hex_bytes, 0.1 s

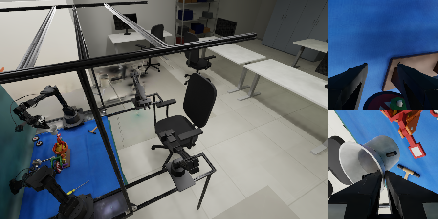R -857 854 831, 54 84 4, -83 52 21, 2. L -855 1084 574, -21 85 48, -51 -51 69, 32. Camera 1182, 0 63 77, 100 0 0

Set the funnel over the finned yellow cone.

8227FA8288117FF7F2FFF7EF7B37FD82B7DB7F080E
